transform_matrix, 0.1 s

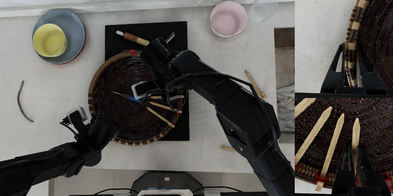R 364 -11 49, -7 24 -97, 97 25 -1, 7. L 268 215 47, 42 22 -88, 45 -89 -1, 14. Camera 297 -26 706, 6 9 -99, -6 -99 -10
right matrix: -0.242 0.968 -0.069 0.364 0.937 0.252 0.241 -0.011 0.250 -0.006 -0.968 0.049; gripper: 0.007
left matrix: 0.788 0.453 0.418 0.268 0.396 -0.892 0.218 0.215 0.471 -0.006 -0.882 0.047; gripper: 0.014

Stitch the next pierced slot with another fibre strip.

right matrix: -0.252 0.965 -0.071 0.361 0.932 0.261 0.253 0.000 0.262 -0.002 -0.965 0.049; gripper: 0.000
left matrix: 0.788 0.452 0.418 0.268 0.396 -0.892 0.218 0.215 0.472 -0.007 -0.882 0.047; gripper: 0.000
